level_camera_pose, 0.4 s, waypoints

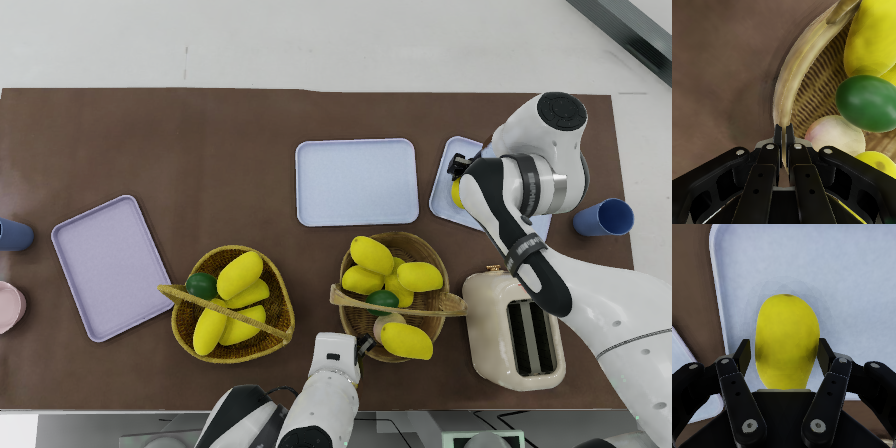R 331 806 233, 0 100 0, 96 0 -30, 68. L 55 776 -131, 24 95 22, 70 -33 64, 6. Camera 851, 2 99 16, 100 -2 0
R583701308500600500596500470068 L514694217524595522570467564006

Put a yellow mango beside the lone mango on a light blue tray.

R584669284497600508600503502077 L514694217524595522570467564000
